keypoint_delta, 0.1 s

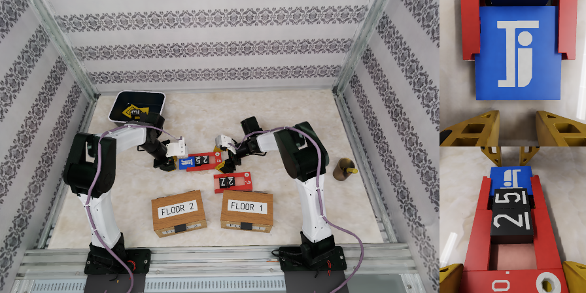R -35 876 531, -88 47 -7, -8 0 100, 70. L -203 880 517, 37 93 4, 9 0 -100, 25. Camera 893, -2 83 56, 100 3 0

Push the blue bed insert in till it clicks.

R500500500499500511501500489 L517500502496502503497502494
